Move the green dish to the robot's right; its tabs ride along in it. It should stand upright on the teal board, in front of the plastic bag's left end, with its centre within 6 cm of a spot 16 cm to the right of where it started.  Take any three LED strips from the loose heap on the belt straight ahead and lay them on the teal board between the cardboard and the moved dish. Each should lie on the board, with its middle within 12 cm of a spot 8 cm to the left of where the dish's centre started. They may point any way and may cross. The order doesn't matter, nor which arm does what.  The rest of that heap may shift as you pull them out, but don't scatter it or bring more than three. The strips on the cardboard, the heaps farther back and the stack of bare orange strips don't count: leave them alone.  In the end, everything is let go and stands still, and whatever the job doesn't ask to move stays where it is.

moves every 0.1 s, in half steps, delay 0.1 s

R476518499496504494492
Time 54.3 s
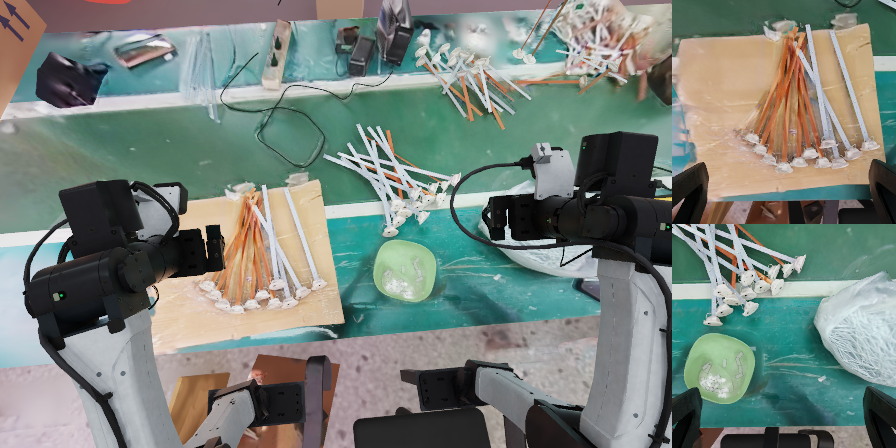C568 R574634312495588547600501510098 L438633296496588548599499510098

R454536496495508488492
R450538495495512486500
R456534492497520484490
R456532494501524482490
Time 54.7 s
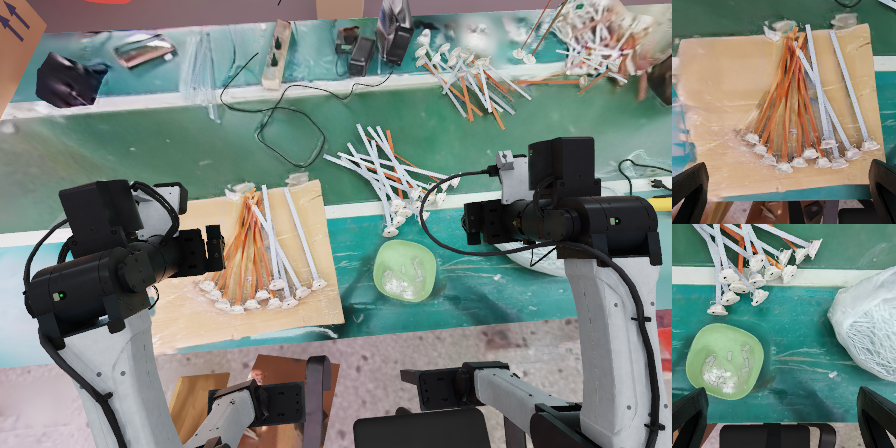C568 R566640311497591541599497512090 L438633296496588548599499510098

R450538493501526480495
R468526498503526484500
R468530502503526484489
R462538504499526482489
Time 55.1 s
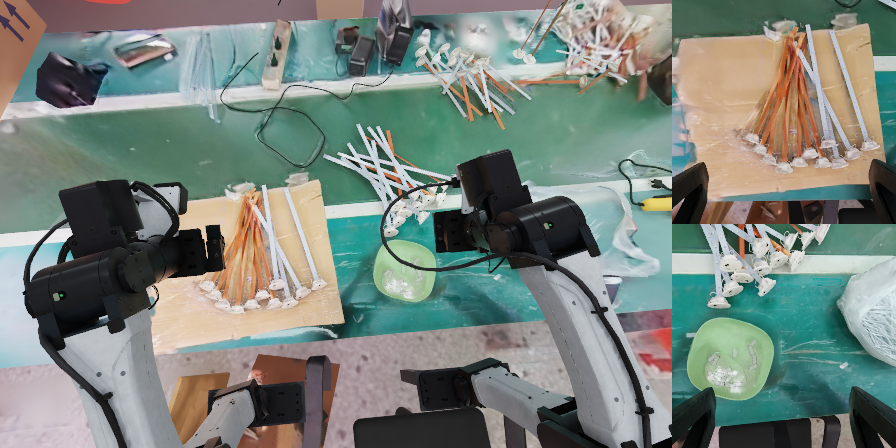C568 R556647309508592538599489508081 L438633296496588548599499510098

R446548503497524480495
R462538504499522482500
R464538498499524482490
R460538498501524480490
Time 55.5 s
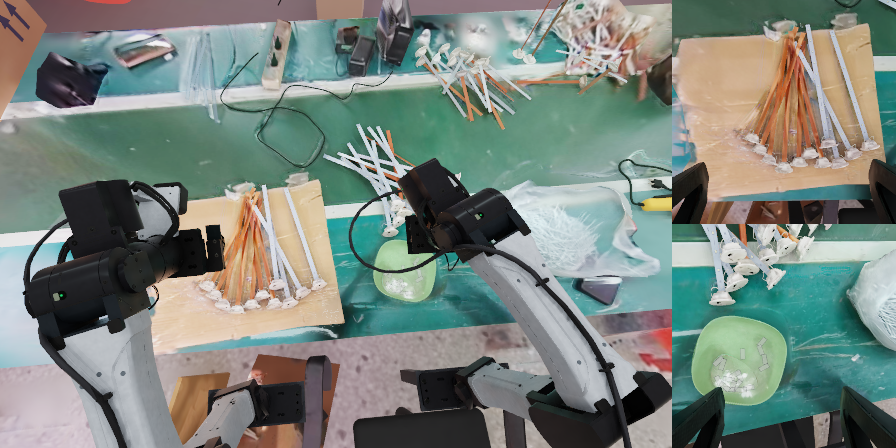C568 R546655309520592533598479501068 L438633296496588548599499510098

R446546499499522480495
R458532504503520484500
R456524506505520486489
R446520507507520486489
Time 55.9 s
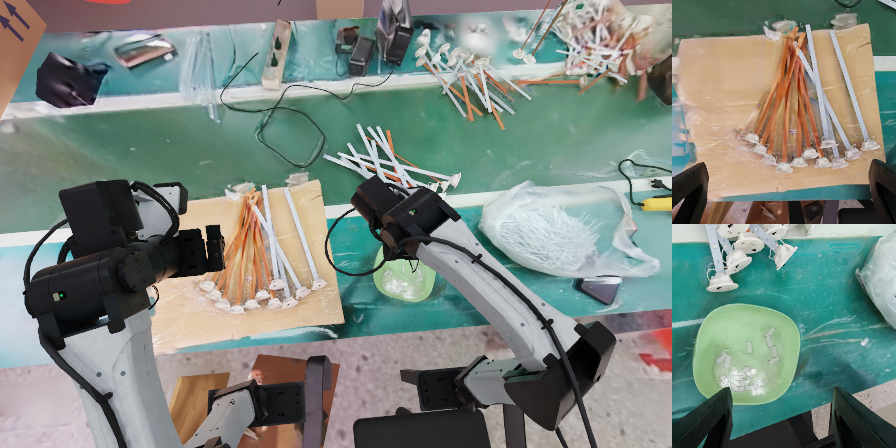C568 R539664308531591526595468497061 L438633296496588548599499510098

R431528509507520484495
R447524509507516488500
R447524509507518488490
R444524507507518488490
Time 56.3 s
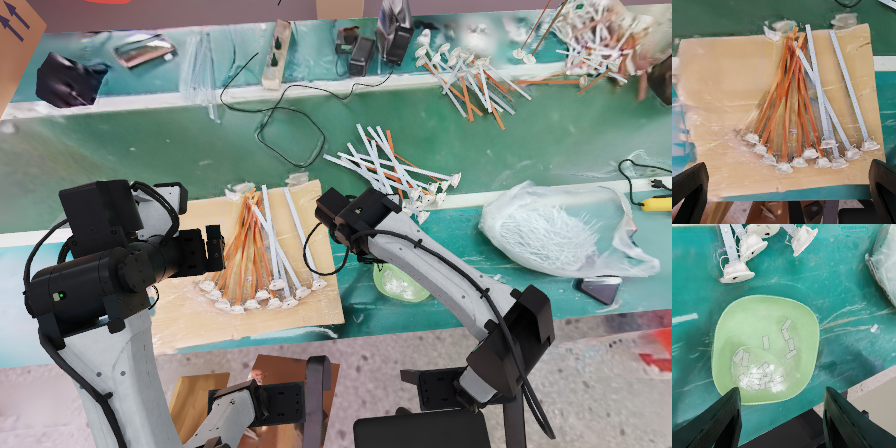C568 R529671307543588520590458491048 L438633296496588548599499510098

R427536508505516486495
R444530505505514488500
R452538508506514490491
R458542508506514492491
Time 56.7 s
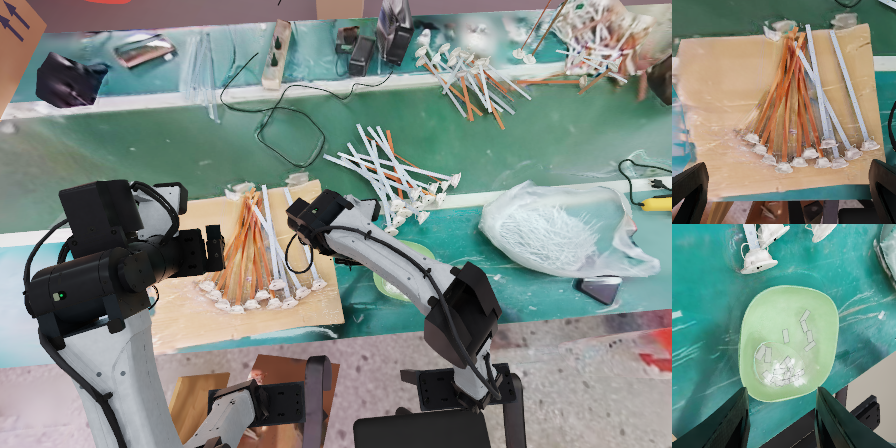C568 R520678306552584515586450487039 L438633296496588548599499510098

R458548506505512490500
R464546502503510490500
R472524503502508494500
R484516503504506498500
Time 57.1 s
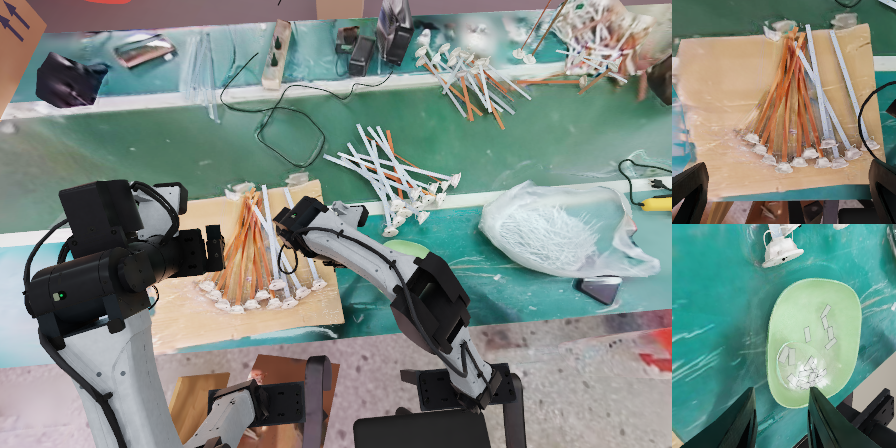C568 R516686307557581512582445483033 L438633296496588548599499510098

R492514506
R496520506
R498524506
R504526502
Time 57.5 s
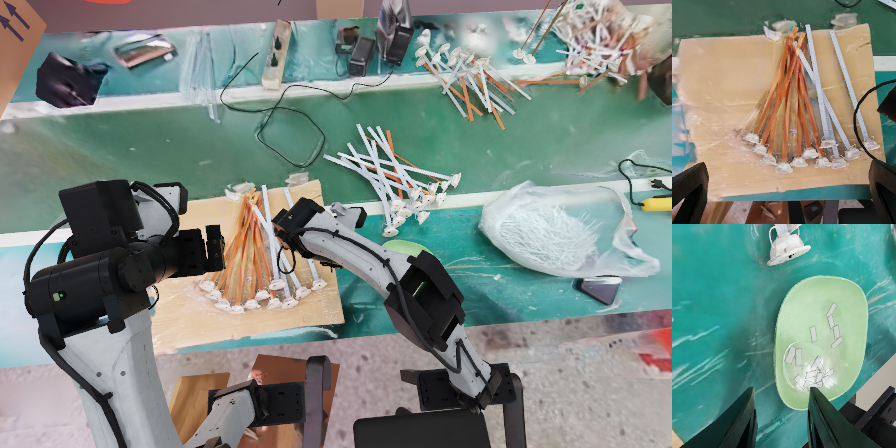C568 R515688307557581512582445481033 L438633296496588548599499510098

R508526502
R508524502500502496500
R506522502
R504518504
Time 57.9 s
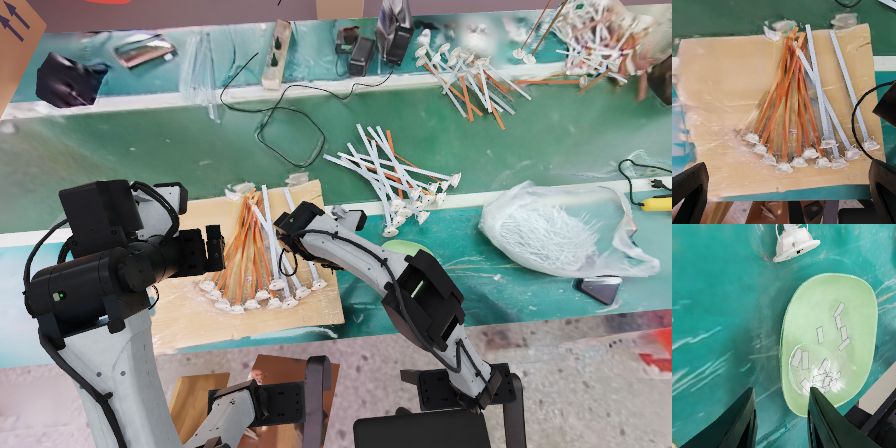C568 R515691307557581511581445481033 L438633296496588548599499510098

R504516504
R504512504
R504510504
R504510504
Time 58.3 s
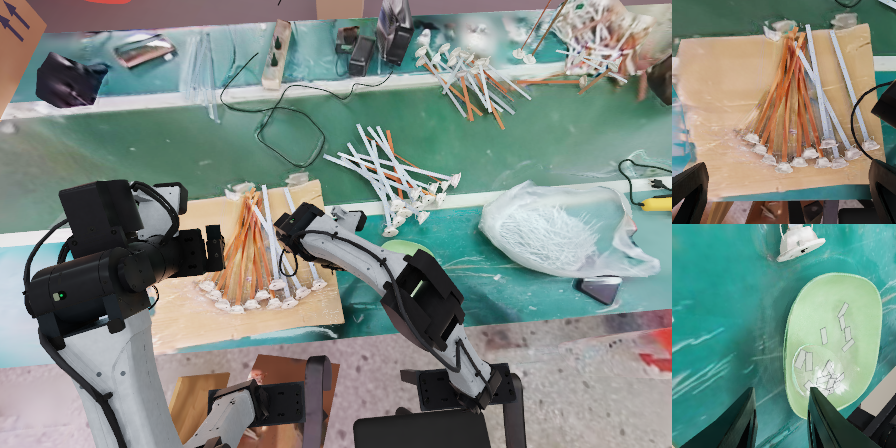C568 R515692307557581512582446481033 L438633296496588548599499510098

R504510504
R504510504
R504510504
R502510504
R502510504
R504508504
R504506504
R504506504
R504506504
